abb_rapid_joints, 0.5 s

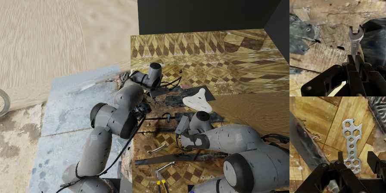R joints 20 -10 -12 -168 -4 157 129, 324 -247 73, -2 0 -100, 89 -46 -2, 49. L joints -29 41 4 -85 -3 125 -45, 648 -1 104, 0 1 -100, -34 94 1, 10. Camera -86 19 1214, 55 4 -83, 4 -100 -2
T_ROB_R: MoveAbsJ [20.1,-10.3,-11.6,-168.2,-3.8,157.0,128.7], vmax, fine, tool0;
T_ROB_R: g_MoveTo 49.4;
T_ROB_L: MoveAbsJ [-28.5,40.8,4.0,-84.5,-2.9,125.0,-44.8], vmax, fine, tool0;
T_ROB_L: g_MoveTo 10.4;

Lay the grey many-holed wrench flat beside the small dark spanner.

T_ROB_R: MoveAbsJ [18.9,-12.3,-11.7,-169.7,-7.1,157.3,131.4], vmax, fine, tool0;
T_ROB_R: g_MoveTo 50.2;
T_ROB_L: g_MoveTo 0.0;
